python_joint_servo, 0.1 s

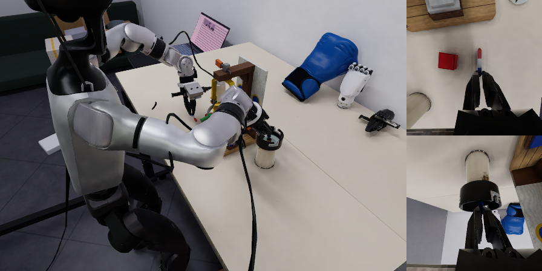R joints -77 -52 61 11 -56 -28 61, 410 -147 122, 63 -11 -77, 20 98 2, 6. L joints -95 52 -121 28 -54 -3 -53, 316 147 39, -4 -34 -94, -100 9 2, 6. Camera -11 -546 585, 36 67 -65, 88 -48 -1
right.servo_j([-1.336, -0.909, 1.059, 0.197, -0.975, -0.494, 1.071])
right.gripper.move(0.006)
left.servo_j([-1.656, 0.903, -2.111, 0.492, -0.940, -0.053, -0.925])
left.gripper.move(0.006)

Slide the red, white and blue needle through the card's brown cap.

right.servo_j([-1.333, -0.903, 1.066, 0.206, -0.988, -0.491, 1.062])
right.gripper.move(0.000)
left.gripper.move(0.000)
